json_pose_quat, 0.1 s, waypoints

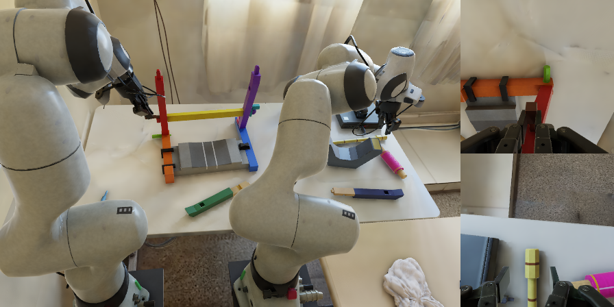R 544 -786 68, 0 -26 -97, -100 -8 3, 52. L 567 120 154, 4 -38 -93, 100 6 2, 14. Camera -317 -1 922, 66 -13 -74, -12 -99 7
{"right": {"position": [0.544, -0.786, 0.068], "rotation": [0.098, 0.728, -0.672, 0.088], "gripper": 0.052}, "left": {"position": [0.567, 0.120, 0.154], "rotation": [0.149, 0.675, 0.712, -0.124], "gripper": 0.014}}

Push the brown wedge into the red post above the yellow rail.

{"right": {"rotation": [0.100, 0.728, -0.673, 0.086]}, "left": {"position": [0.567, 0.110, 0.155], "rotation": [0.149, 0.674, 0.713, -0.124], "gripper": 0.000}}
